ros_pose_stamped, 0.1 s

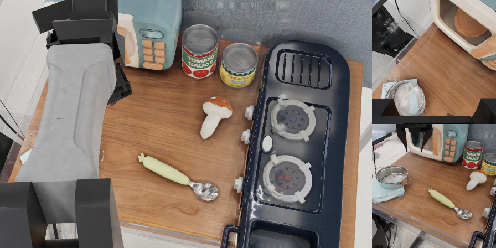R 321 94 124, 31 31 -90, 62 -79 -6, 38. Camera -26 -103 822, 44 7 -90, 17 -99 0
pose: {position: {x: 0.3212, y: 0.0945, z: 0.1244}, orientation: {x: -0.923, y: -0.311, z: -0.200, w: 0.102}}
gripper: {position: 0.0385}

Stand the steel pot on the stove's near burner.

pose: {position: {x: 0.3104, y: 0.1090, z: 0.1044}, orientation: {x: -0.913, y: -0.359, z: -0.149, w: 0.125}}
gripper: {position: 0.0381}
